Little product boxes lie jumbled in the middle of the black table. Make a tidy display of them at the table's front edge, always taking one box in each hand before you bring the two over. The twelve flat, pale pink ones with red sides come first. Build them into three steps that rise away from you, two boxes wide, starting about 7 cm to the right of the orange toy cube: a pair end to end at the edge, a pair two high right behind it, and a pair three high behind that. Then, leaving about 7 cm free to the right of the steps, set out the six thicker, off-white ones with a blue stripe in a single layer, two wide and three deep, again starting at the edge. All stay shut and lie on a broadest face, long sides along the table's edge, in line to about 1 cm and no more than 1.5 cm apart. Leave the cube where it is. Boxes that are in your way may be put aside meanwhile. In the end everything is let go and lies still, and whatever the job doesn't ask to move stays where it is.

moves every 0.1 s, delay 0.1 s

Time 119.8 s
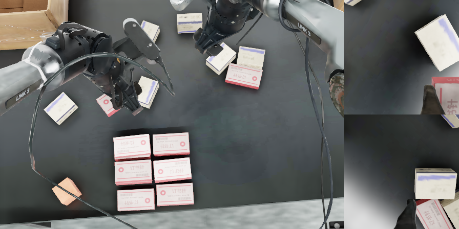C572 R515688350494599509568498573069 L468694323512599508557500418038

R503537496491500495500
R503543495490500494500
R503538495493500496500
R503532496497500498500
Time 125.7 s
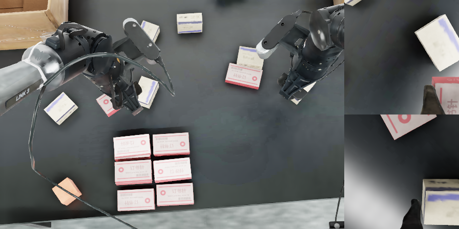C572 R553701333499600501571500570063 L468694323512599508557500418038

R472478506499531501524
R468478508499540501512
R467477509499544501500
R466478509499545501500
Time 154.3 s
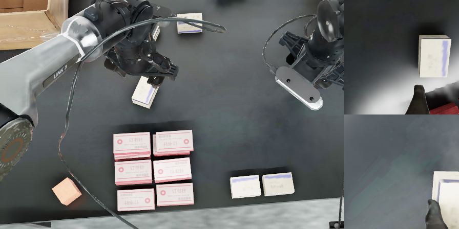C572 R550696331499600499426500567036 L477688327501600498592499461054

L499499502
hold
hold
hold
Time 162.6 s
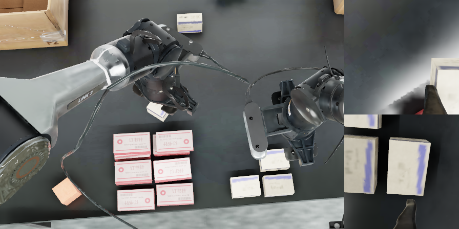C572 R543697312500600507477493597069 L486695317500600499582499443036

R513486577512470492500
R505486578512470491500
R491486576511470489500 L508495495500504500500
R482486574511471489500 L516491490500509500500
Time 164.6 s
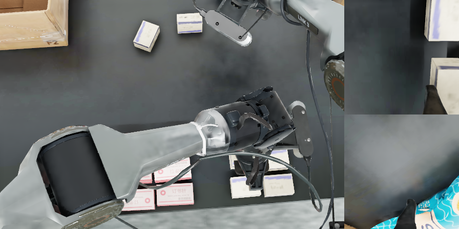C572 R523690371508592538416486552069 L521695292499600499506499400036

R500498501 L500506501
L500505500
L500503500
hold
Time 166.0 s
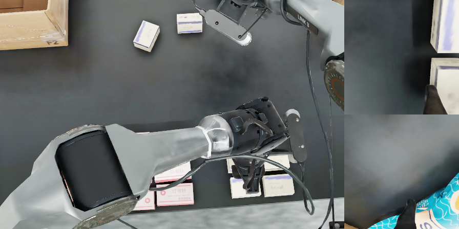C572 R523689371508592539415486551069 L521706292499600499506499400036

L500503500
L500500500500499500514
hold
L500499500500499500496
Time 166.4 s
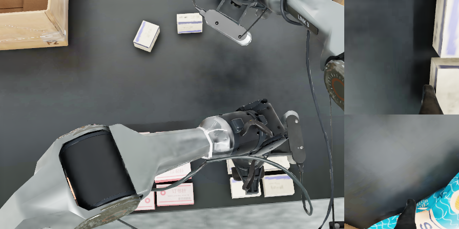C572 R523689371508592539415486551069 L521707292499600499506499400048

L501499500500500500491
R492498496501496499500 L502486501500500499500
R484497493502492499500 L503472501501500498500
R473495486503484496500 L494469503501499499500
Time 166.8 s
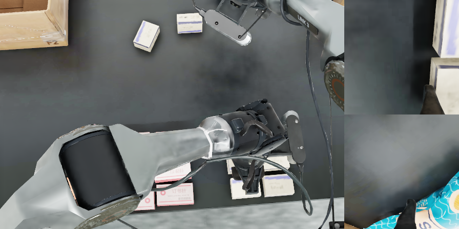C572 R521688370508592540414486549069 L521706292499600499506499400039

R464495482504478494500 L484469504500497499500
R456494479506471491500 L467476503500495500516
R452493477507467489500 L452482501499493501516
R453494478507470489500 L448484502500492501508
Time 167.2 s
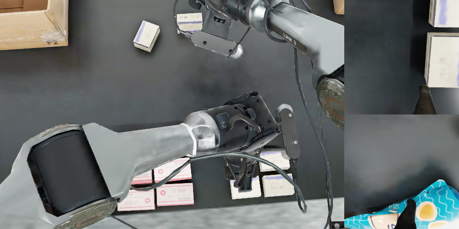C572 R510687363504589544404491527069 L515698292499600499508499400050

R457496480507473490500 L451483503501492499500
R470505489505482494500 L462484504501493498500
R481513497503489496500 L470486503501494498500
R492513502501495498500 L484491503501496498500
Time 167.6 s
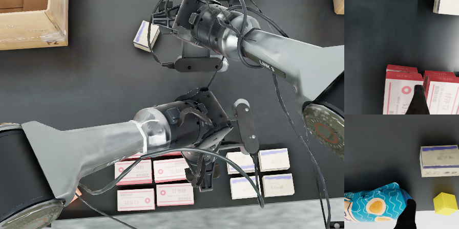C572 R497685356499586552400500498069 L498693291498600498516499401054

R498512502 L493494502
R498507502 L499496502
R497504502 L500496502
R498504502 L500496502
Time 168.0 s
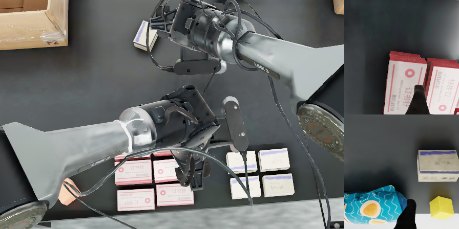C572 R497688356500586551400501497069 L496693291498600498517499401054

R498504502 L500496502
R498503502 L500497502
R499502501
hold
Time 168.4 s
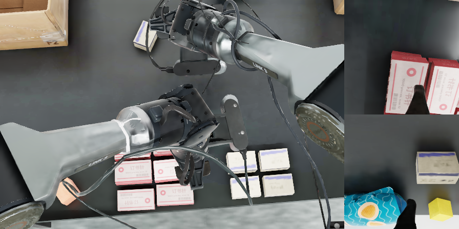C572 R496689356499586551400501496069 L496692292499600499518499402054

hold
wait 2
R503513506
R506527511500502500500
R506537516
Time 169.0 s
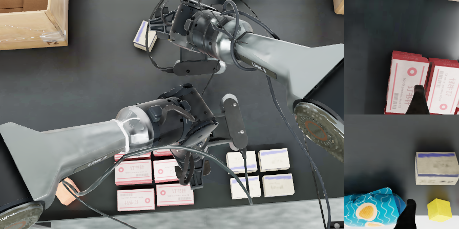C572 R496691357499586551400502495069 L496692292499600499518499402054

R504540518
R502532517
R501524516
R500516513
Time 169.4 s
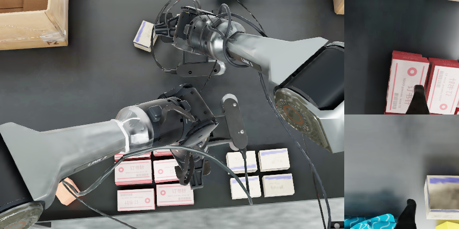C572 R497705362500586551400502496069 L496692292499600499518499402054

R500512511
R499505506
R497500502501500501500
R498497500
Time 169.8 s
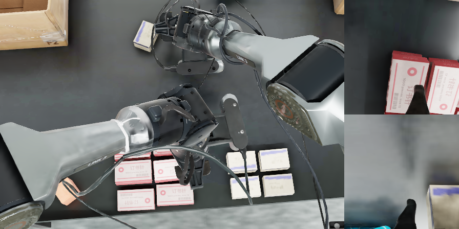C572 R497708364500586551400502496069 L496692292499600499518499402054

R498497500
R499498499500501501494
R499498499500501501494
R499498499500501501491
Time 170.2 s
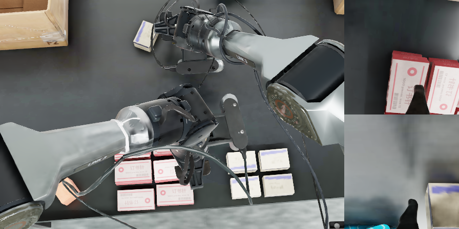C572 R497707365499586552400502495064 L496692292499600499518499402054

R499498499500501501494
R499498499500501501487
R499499499500501501487
R499498499500500501487
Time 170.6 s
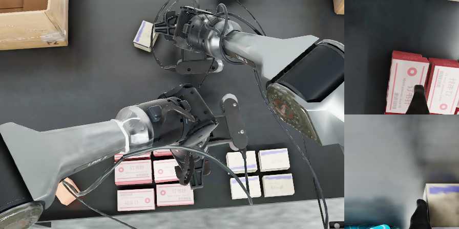C572 R497707365499586552400502496052 L496692292499600499518499402054

R500499499500500500487
R500499499500500500494 L492499505500499500500
R501500499500500500494 L484499511500497500500
R502487499500501500494 L470498521501494500500
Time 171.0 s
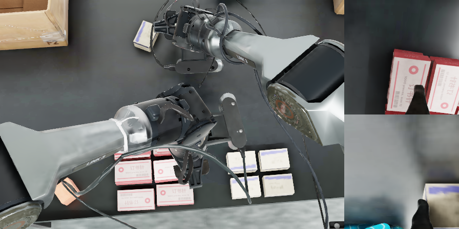C572 R497707365499585552400501496052 L495692293499600499520499402054

R502474499500502501504 L461497527501492499500
R510472495499502501500 L452496535502488499500
R519477491497501501500 L447495541503486499500
R538489479491504503500 L445494547503483498500
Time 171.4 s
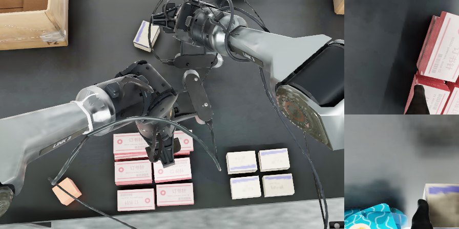C572 R496699364496585553400498497052 L481691302500600500533500405054

R554498471487508506500 L446493550503481498500
R561500461481514510500 L454492556504477497500
R559500455477518514500 L462491560504473496500
R536498450473522516500 L483489568504470495500
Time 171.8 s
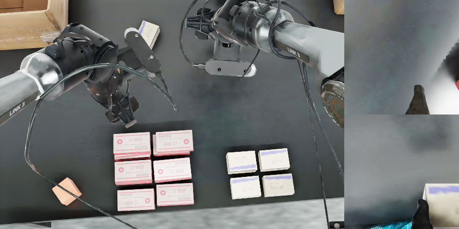C572 R516696353495593536401490512052 L462687321502600506558503419054

R516497447470524515500 L498490571503468494500
R489498446469523512500 L518492566501469494500
R471499446471521510500 L531493558500472494500
R467498458477516507500 L536497547499477495500
